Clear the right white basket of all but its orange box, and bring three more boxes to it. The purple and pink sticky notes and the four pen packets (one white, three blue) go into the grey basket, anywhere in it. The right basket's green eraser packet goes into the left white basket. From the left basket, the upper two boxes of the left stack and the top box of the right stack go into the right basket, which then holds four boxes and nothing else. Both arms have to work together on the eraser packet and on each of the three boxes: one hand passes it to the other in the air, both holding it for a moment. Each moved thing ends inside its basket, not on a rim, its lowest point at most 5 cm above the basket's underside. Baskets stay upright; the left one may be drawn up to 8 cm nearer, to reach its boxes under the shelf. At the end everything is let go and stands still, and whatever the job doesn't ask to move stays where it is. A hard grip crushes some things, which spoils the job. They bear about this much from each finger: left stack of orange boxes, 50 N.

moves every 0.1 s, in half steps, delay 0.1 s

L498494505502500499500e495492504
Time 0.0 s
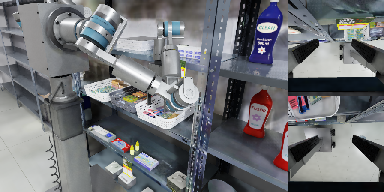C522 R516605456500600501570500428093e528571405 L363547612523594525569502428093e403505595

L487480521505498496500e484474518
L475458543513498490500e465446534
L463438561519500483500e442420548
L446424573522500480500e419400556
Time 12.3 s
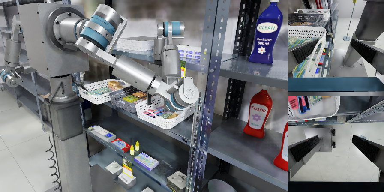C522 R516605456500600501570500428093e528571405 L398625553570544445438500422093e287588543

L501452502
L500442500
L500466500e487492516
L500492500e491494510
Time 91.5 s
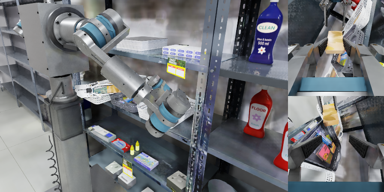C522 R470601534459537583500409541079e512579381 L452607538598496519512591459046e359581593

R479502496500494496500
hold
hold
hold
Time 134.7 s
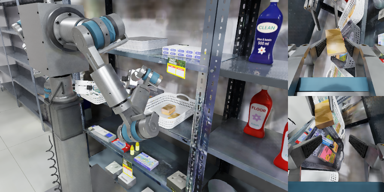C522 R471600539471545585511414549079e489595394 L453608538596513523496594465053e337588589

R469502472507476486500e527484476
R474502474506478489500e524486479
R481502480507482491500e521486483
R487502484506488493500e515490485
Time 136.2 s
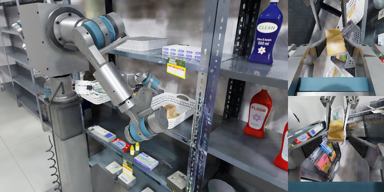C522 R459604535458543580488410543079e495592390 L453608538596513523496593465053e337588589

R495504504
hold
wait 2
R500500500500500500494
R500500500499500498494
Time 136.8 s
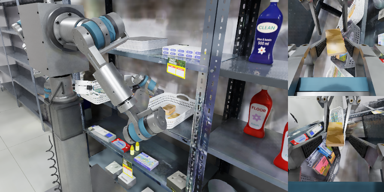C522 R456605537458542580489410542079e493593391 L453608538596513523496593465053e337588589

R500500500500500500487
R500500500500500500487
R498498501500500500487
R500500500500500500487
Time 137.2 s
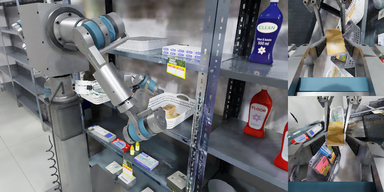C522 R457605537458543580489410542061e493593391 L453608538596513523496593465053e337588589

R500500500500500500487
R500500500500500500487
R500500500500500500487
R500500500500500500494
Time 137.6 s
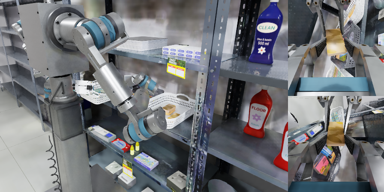C522 R457606537458543580489410542051e493593391 L453608538596513523496593465053e337588589

R500500500500500500494
R500500500500500500494
R500500500500500500504
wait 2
L500500500500500500533
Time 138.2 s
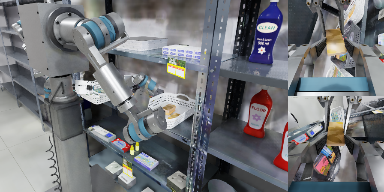C522 R457606537458543580489410542051e493593391 L453608538596513523496593465053e337588589

L500502500500500500533
L500502500500500500526
L500500500500500500508
hold
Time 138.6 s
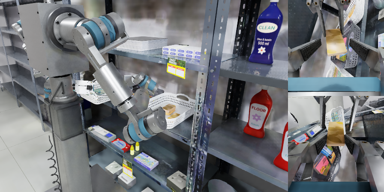C522 R457606537458543580489410542051e493593391 L453608538596513523496594465084e336588589

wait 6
L478494494e490502498
L439482484e472504496
L432482483e468502496
L465492493e482502499
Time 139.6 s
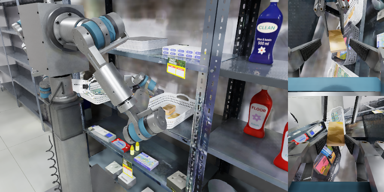C522 R457606537458543580489410542051e493593391 L445605536596513523496594465084e334588589

L493498499
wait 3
R501500502e499500503
R507498506497504503500e496504506
R514496513496510506500e491506508
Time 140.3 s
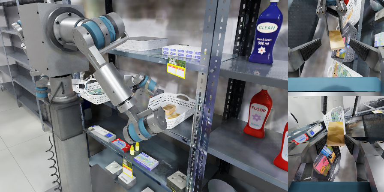C522 R457606537459543580489410543051e493593391 L442605535596513523495593465084e332589588

R522494521497516508500e483510511
R529492527497520512500e477512516
R537490530495524515500e472514521
R544488533494528518500e467514525
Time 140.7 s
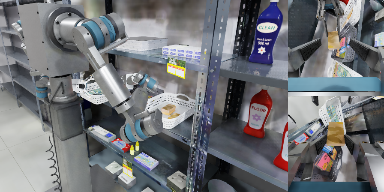C522 R463604541466543584502411546052e489595394 L442605535596513523495593465084e332589588

R553490534493532520500e464516528
R560490533493536525500e458516529
R570492531495540528500e454514530
R577494528495542530500e450514532
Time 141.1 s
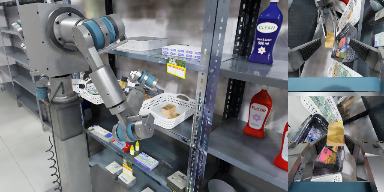C522 R475602548481543588529417547052e482598399 L442605535596513523495593465084e332589588

R583498521494544533500e449512533
R590504512493548535500e447510533
R593510504494550537500e444508532
R594516495497552538500e442504531
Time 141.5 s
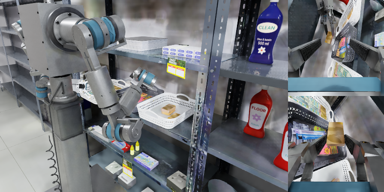C522 R494602552501544590564431533052e471600406 L442605535596513523495593465084e332589588

R593524484497552540500e441502529
R591532474497552540500e443500530
R587536465497554540500e445496530
R580542458498552538500e447494529
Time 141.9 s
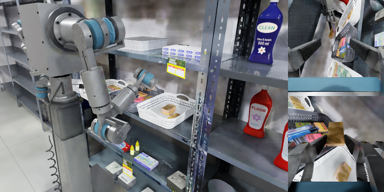C522 R514607548522549585589455503052e459601412 L442605535596513523495593465084e332589588

R570548451498550536500e448492526
R562550446498548536500e453492527
R553550445499544533500e455490523
R544550445499542529500e460490519
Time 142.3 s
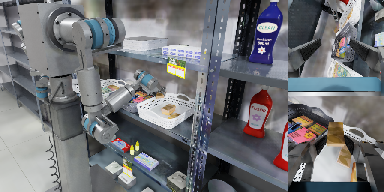C522 R529617537537558573593481469052e449599418 L442605535596513523495593465084e332589588

R532548447499536524500e465490515
R524540453500530520500e471492512
R518534460498526516500e477492512
R512526471498518512500e483494511
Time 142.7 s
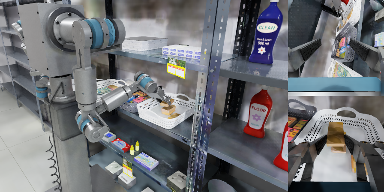C522 R536626527544565563584496446052e442597421 L442605535596513523495593465084e332589588

R505514485500510506500e490496507
R502506495e496498502
hold
hold
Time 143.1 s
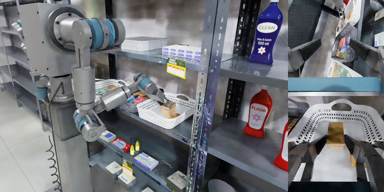C522 R537629524545566560580499440052e440597422 L442605535596513523495593465084e332589588

hold
hold
R500500500500500500529
R500498500500500500529
R500498500500500500522e522508484
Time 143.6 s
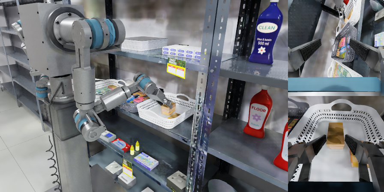C522 R537629524545566560580499440066e441597422 L442605535596513523495593465084e332589588

R500500500500500500505e526510480
R501484497
R500466500
R501448502
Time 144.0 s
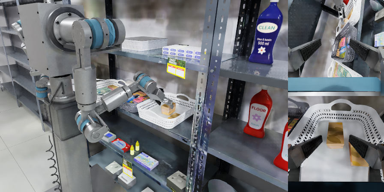C522 R537628523545567559580499440079e443598421 L442605535596513523495593465084e332589588

R500436500e545508514
R500442500e550510509
R502454499
R500476500
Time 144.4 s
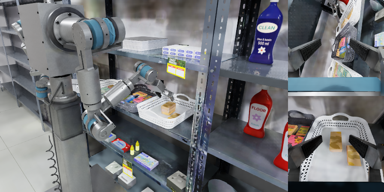C522 R537616523545567560580500440079e448598424 L442605535596513523495593465084e332589588

R500494500
hold
hold
hold
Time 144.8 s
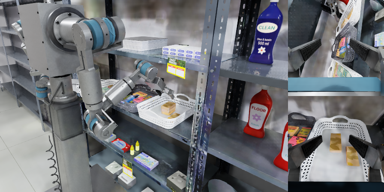C522 R537613523545566560580500440079e449598426 L442605535596513523495593465084e332589588

hold
hold
hold
hold
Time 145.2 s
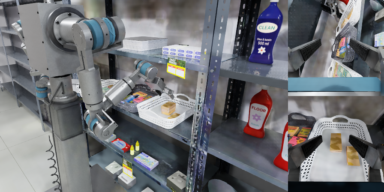C522 R537614523545566560580500440079e450598425 L442605535596513523495593465084e332589588

hold
hold
hold
hold
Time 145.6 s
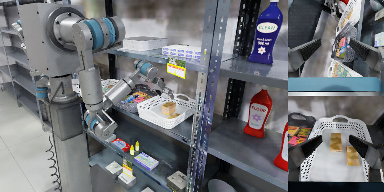C522 R537614523545566560580500440079e450598425 L442605535596513523495593465084e332589588

hold
hold
hold
hold
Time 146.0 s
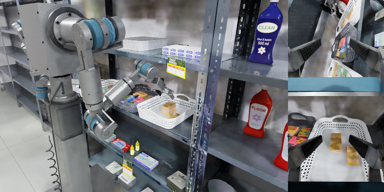C522 R537614523545566560580500440079e450598425 L442605535596513523495593465084e332589588

done
